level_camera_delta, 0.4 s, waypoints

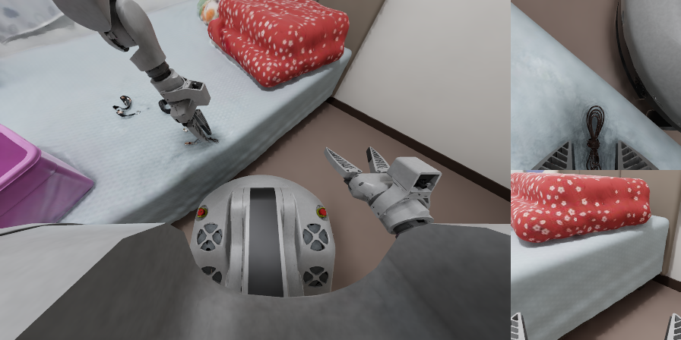R 282 361 252, 0 34 94, 100 -1 0, 119. L -199 452 392, 20 98 -2, -9 0 -100, 34. Base. Head 0 62. Camera 482, 0 89 46, 100 0 0

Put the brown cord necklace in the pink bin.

R500500500 L500508500500500500499 B500500500 E500499
